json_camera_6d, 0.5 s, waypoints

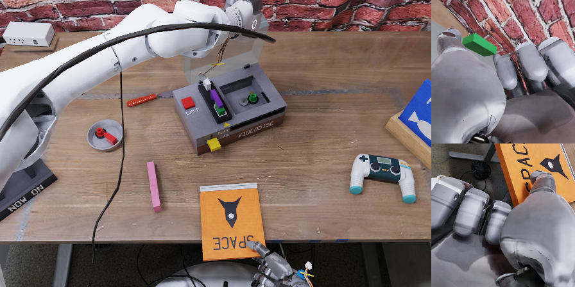R 80 252 876, -82 -40 40, -5 -66 -75, 37, tips -62 -141 235, -59 -187 235, -28 -145 134, -8 -148 133, 10 -153 129. L 22 -298 895, -42 -55 72, 90 -37 23, 61, tips -75 131 220, -75 204 220, -32 146 134, -10 144 129, 6 152 117. Camera 880, 0 -53 -85
{"right": {"position": [0.080, 0.252, 0.876], "rotation": [-0.568, 0.638, -0.521, -0.048, -0.657, -0.753], "gripper": 0.037, "thumb": [-0.062, -0.141, 0.235], "index": [-0.059, -0.187, 0.235], "middle": [-0.028, -0.145, 0.134], "ring": [-0.008, -0.148, 0.133], "little": [0.010, -0.153, 0.129]}, "left": {"position": [0.022, -0.298, 0.895], "rotation": [-0.141, -0.747, -0.650, 0.898, -0.373, 0.232], "gripper": 0.061, "thumb": [-0.075, 0.131, 0.220], "index": [-0.075, 0.204, 0.220], "middle": [-0.032, 0.146, 0.134], "ring": [-0.010, 0.144, 0.129], "little": [0.006, 0.152, 0.117]}}

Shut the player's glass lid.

{"right": {"position": [0.081, 0.252, 0.876], "rotation": [-0.567, 0.638, -0.521, -0.052, -0.659, -0.750], "gripper": 0.040, "thumb": [-0.062, -0.141, 0.235], "index": [-0.059, -0.187, 0.235], "middle": [-0.028, -0.144, 0.134], "ring": [-0.008, -0.148, 0.132], "little": [0.010, -0.153, 0.129]}, "left": {"position": [0.022, -0.299, 0.895], "rotation": [-0.138, -0.739, -0.659, 0.898, -0.375, 0.232], "gripper": 0.035, "thumb": [-0.070, 0.143, 0.219], "index": [-0.070, 0.192, 0.220], "middle": [-0.032, 0.146, 0.134], "ring": [-0.010, 0.144, 0.129], "little": [0.006, 0.152, 0.117]}}
